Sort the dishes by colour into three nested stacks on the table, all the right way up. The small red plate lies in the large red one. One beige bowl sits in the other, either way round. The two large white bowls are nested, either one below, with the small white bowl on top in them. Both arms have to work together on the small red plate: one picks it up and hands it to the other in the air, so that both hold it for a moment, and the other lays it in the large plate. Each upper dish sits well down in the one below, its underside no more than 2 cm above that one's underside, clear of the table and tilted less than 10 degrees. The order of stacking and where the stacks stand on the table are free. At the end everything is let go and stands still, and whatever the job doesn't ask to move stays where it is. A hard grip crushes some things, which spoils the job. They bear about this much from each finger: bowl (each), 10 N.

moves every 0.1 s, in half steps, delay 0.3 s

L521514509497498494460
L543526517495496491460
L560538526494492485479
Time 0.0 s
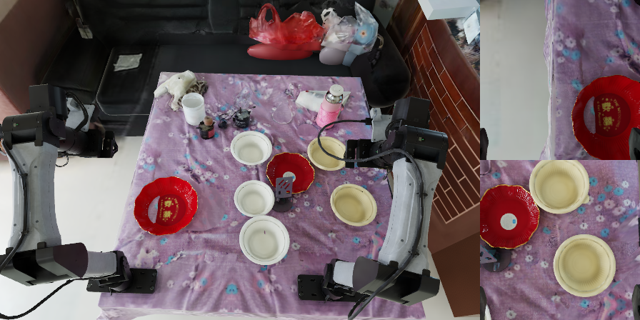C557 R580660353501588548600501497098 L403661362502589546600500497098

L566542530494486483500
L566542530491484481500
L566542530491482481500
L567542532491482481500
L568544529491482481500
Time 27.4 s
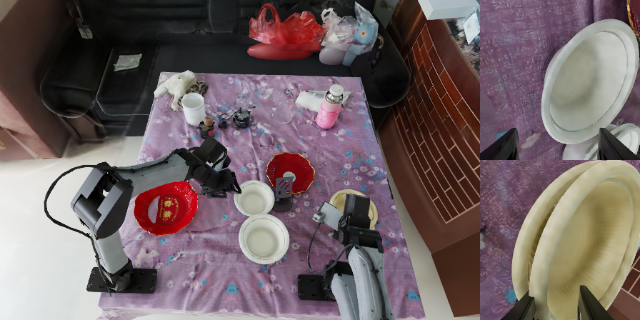C557 R585719332531581549543442569027 L493719356555584497584445498055

hold
hold
hold
hold
R500514500
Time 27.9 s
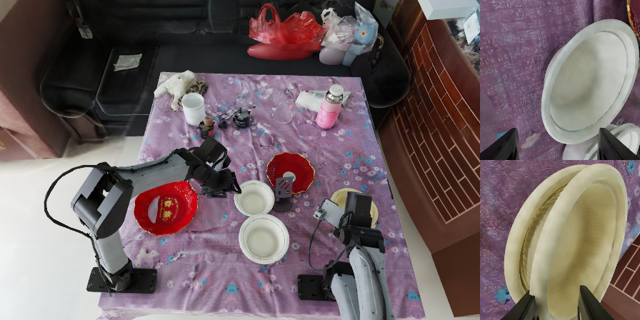C557 R585717333532580551543440568027 L493719356555584497584445498055

R500526500
R500534498
R499544492
R498550486492500501500
R498548488492500501500
R498548486492500501500
R498550486492500501500
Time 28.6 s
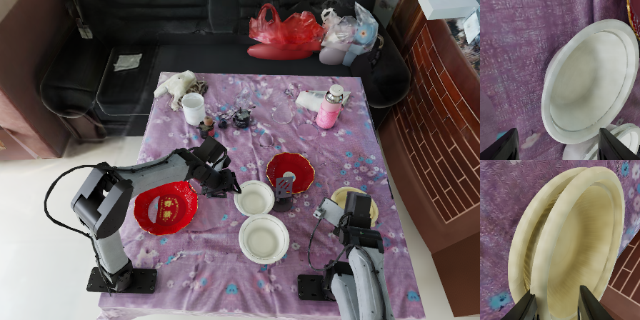C557 R585718335532578553542438566027 L493719356555584497584445498055

R498550486492500501500
R498544484492500501500
R498538484490500501500
R498532486492500501500
R496532486492500501500
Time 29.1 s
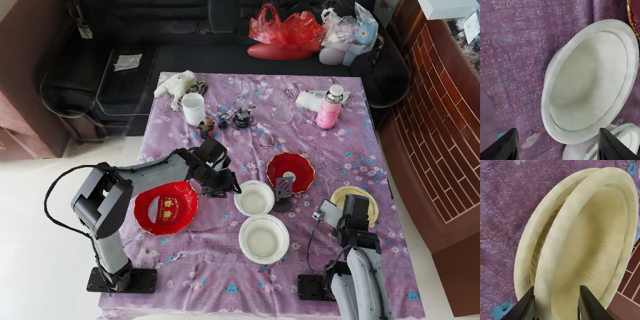C557 R585721335532578553542438566027 L493719356555584497584445498055

R496530486494500501500
R498530486494500501500
R498524488494500501500
R499514492
R499508496
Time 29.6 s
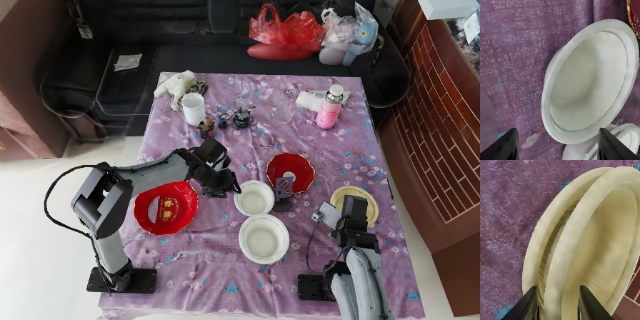C557 R585723334532579552542439567027 L493719356555584497584445498055

R500504498
hold
hold
hold
R497484496 L500520500
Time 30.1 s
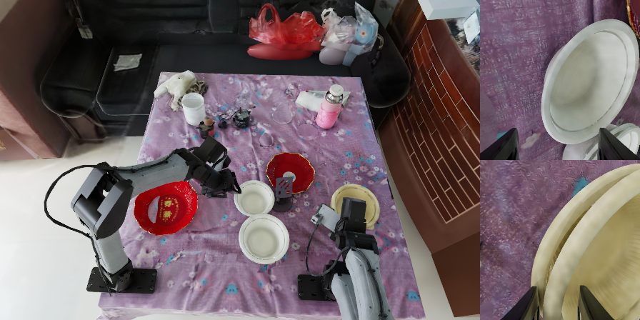C557 R585725333532580551542440568027 L493719356555584497584445498055

R495466493 L500540500
R494440499499504506500 L503552494
R496414519505508509500 L498558484493500505500
R495410527508510511500 L498550484493500505500
R494432519506510511500 L498540484493498505500
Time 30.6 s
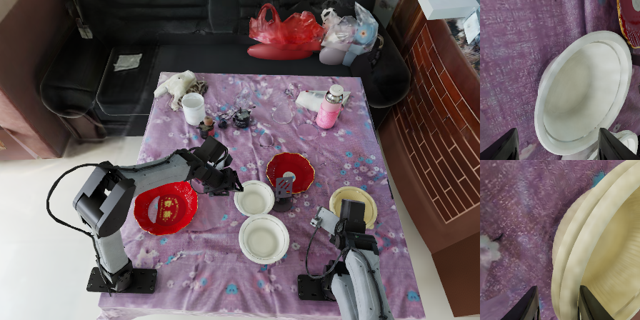C557 R584725330531584545543446572027 L495722358557582500582443496055

R493448523504510512528 L502534482493498505486
R492456529504508514528 L504532481493498505486
R490460530504506514513 L504532481495498505493
R489464528504504512500 L502530484495498505500
R489464526504504512500 L500528484495496505500
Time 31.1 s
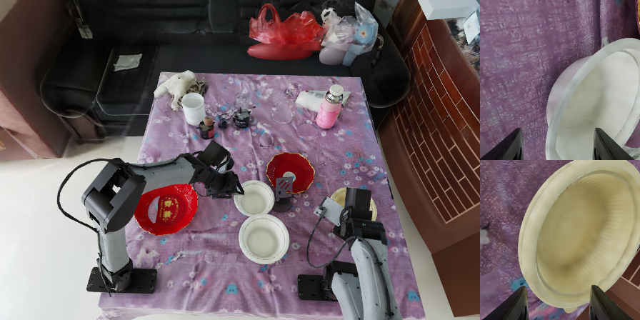C557 R584715332530586542551449569055 L497727358557582499582443496042

R489464528504504512500 L498528484493496507500
R489464528506504511500 L498528484493496507500
R489466524507504509500 L496526486495496507500
R490470517507502507500 L494520489497496504500
R492472515507500505500 L493514491497496504500
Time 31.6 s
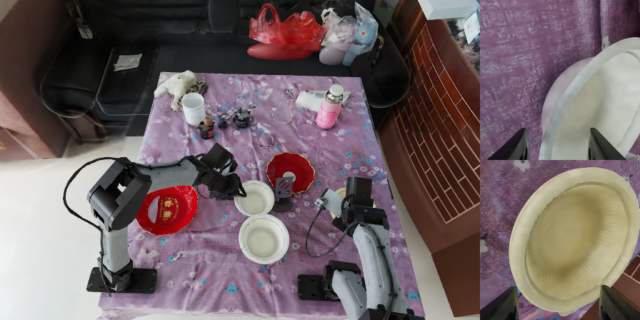C557 R583713335527589538555454569055 L499729358557582498582443496042

R494472515507500505500 L491516489495496507500
R494474515506498503500 L490516487495496507500
R494474513506498503500 L490516487495496507500
R495478511506498503500 L491516489495496507500
R495488507 L491514493497498506500
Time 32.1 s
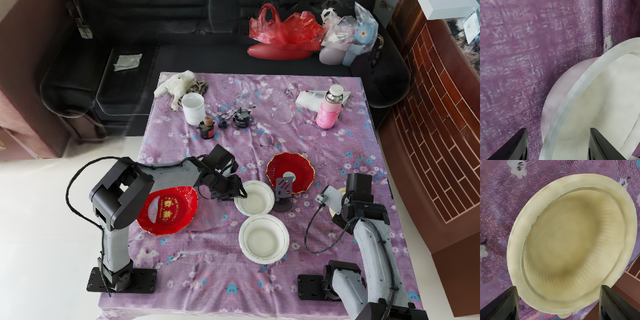C557 R583712336525589538558455568055 L500730357558582498582442496042

R496496503 L491510495
L494506497
hold
hold
hold
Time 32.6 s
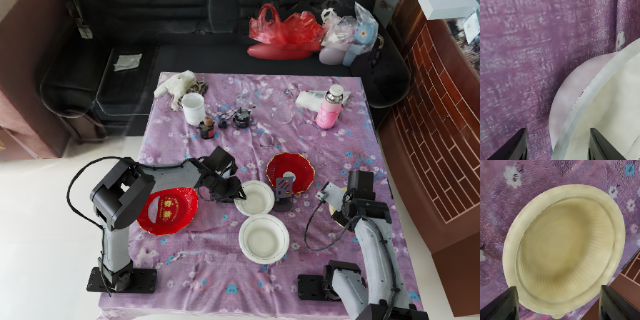C557 R582710338523589540558454567055 L499732356555583497583445498042

R497500523493508511475 L500500500500500500466
R494500543487518524475 L500498500500500498466
R490502560482526535488 L476498505500500498484
R488506560481530539500 L453496510
R488502564485532540500 L460472505
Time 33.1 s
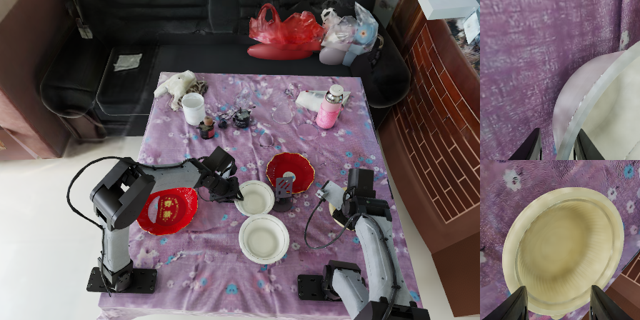C557 R582709340522590538560457568037 L499732356555584497584445498016

R488500566485534542500 L473448508
R487504558485532540500 L491416509511502491500
R489504554487530538500 L504390518519502479500
R490504544488526532500 L511378523523502473500
R491506541488524530500 L516390496521502473500
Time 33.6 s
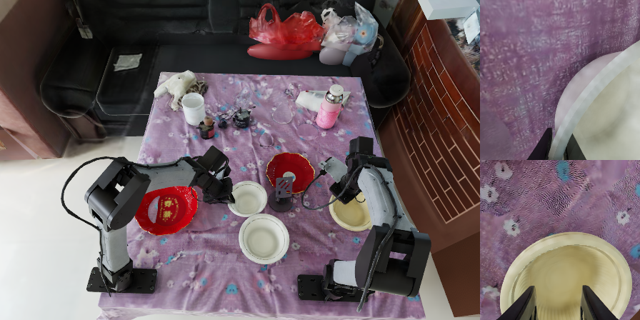C557 R579710355502598519579487559031 L492731353552585492585448502008

R491510541488524530500 L522406467517502474500
R495512541488524530500 L522418451513502476500
R495516539488524530500 L528438434508500483500
R495518539488524530500 L529456430504498487500
R493522539488524530500 L529472426501496494500
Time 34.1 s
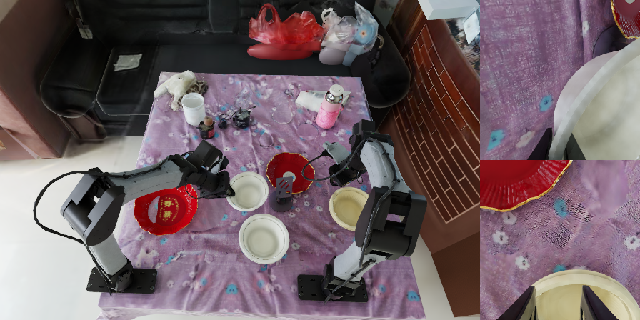C557 R576711365486598511588507548031 L494715351562578502578438494008

R497518525491518523500 L518476455501494494500
R497520523489518524500 L519476457502492500500
R497520527487518526500 L522474449501492504500
R496526535487520528500 L525474432497494506500
R499524522491516521500 L519472459498494502500
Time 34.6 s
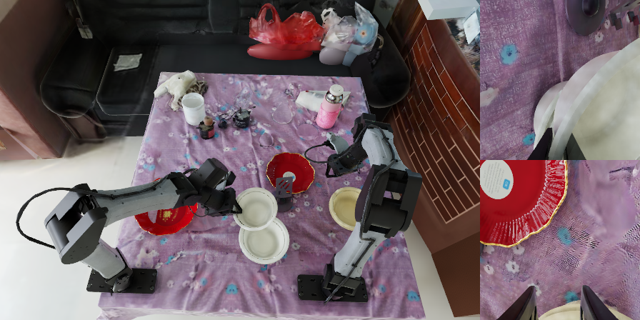C557 R575714372472596506590524536031 L499713337563577500577437493008

R497526525487520526500 L522468465499492504500
R496528533486522530500 L527464460499492506500
R498532533487522528500 L534458463500494502500
R491538523484522530500 L531458490503492496500
R486534518486522532500 L521466509503490494500
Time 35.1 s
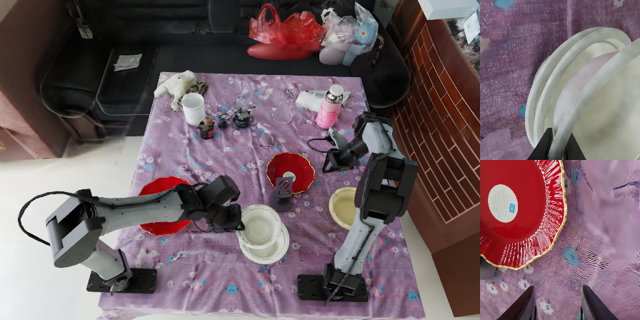C557 R573718378460592503589537526031 L501715323555584495583445496008

R486534520486522532500 L518468514503492494500
R493526511491518523500 L520468514505496491500
R493520505492516519500 L520468512505498491500
R492518503492514517500 L520468512505498491500
R492522497490514517500 L517474510503498492500
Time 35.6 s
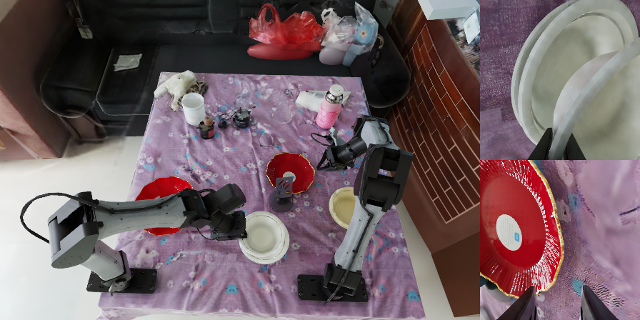C557 R570725383445583500583555510031 L502714318552585495585448498008

R494528497490512517500 L509484505
R494528497492512515500 L504490501
R494528497492512515500 L504492501
R493530493492512515500 L504492501
R496528488492510513500 L502492502
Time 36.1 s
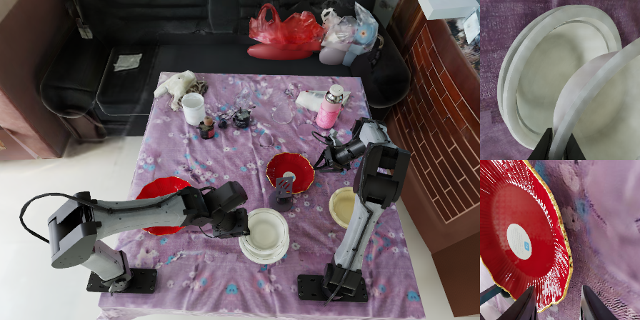C557 R568726384438579500579562503031 L504711320554584497584446499008

R498526484491506511500 L502494502
R502524484491504509500 L502494502
R504524483493504507500 L500494500
R504524485493504507500 L500496500
R504522485493504505500 L500496500
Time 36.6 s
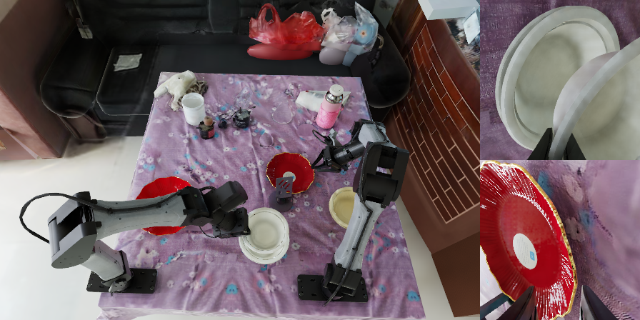C557 R566727385435576502576565500031 L505710320555584497584445499008

R504520485495502505500
R503512490
R501506496
hold
hold
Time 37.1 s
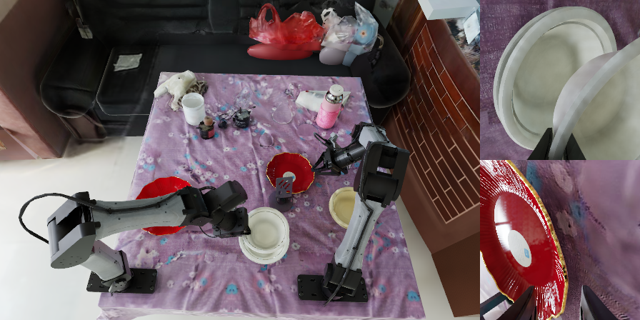C557 R567730383433574500574567496031 L505710320555583497583445498008

hold
hold
L500520500
L500536500
L494552499
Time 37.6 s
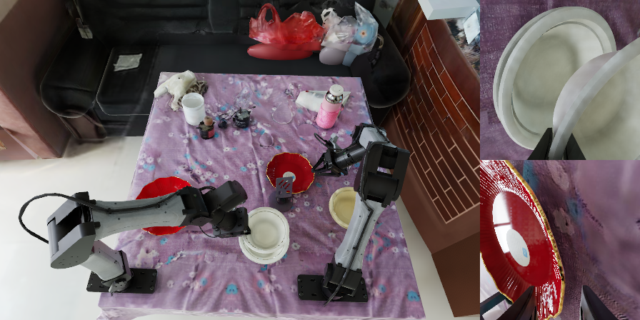C557 R567730383433574501574567496031 L505710320555583497583445498008

L481566492496500513500
L479570491496502515500
L479570493496500515500
L479570491494500515500
L479570491494500515500
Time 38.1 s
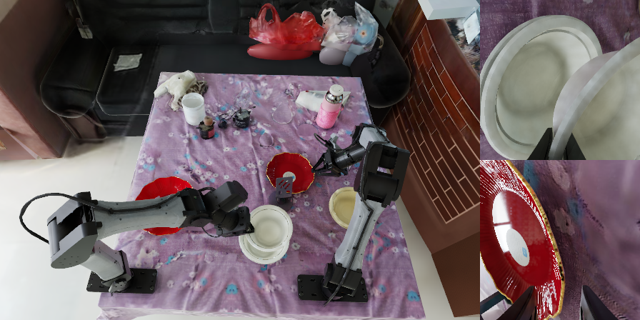C557 R567730383433574501574567497031 L508710321560580500580440497008

L479568491494500515500
L477568491494500515500
L477566491494502515500
L477558491496502513500
L477552491496500513500
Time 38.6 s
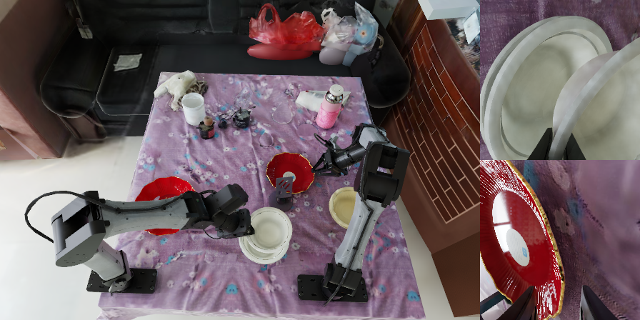C557 R567730383433574501574567497031 L508715321560580499580440497008

L476548489496500513500
L479546491496500513500
L479546491496500513500
L479546491496500513500
L481538492496500513500
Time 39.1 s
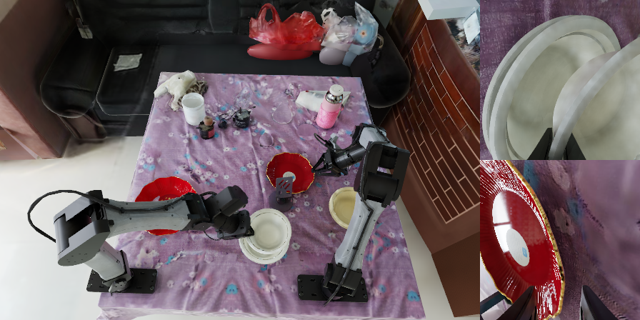C557 R567730383433574501574567497031 L508716321560580499580440497008

L489522495497500508500
L494510499
L496506499
L496504499
L496504499
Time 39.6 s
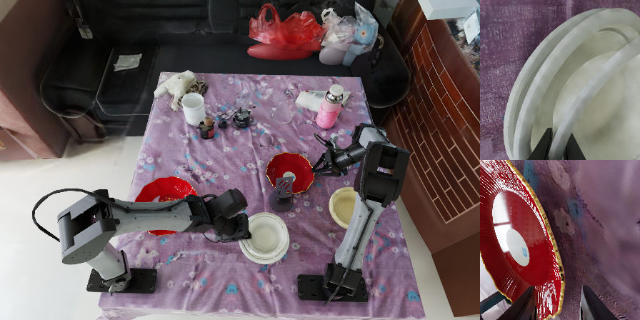C557 R567730383433574501574567497031 L506721320556583498583444498008

hold
hold
hold
R514482500 L500500500500500500509
R528462500 L500500500500500500509
R513482506 L492488499500502500506
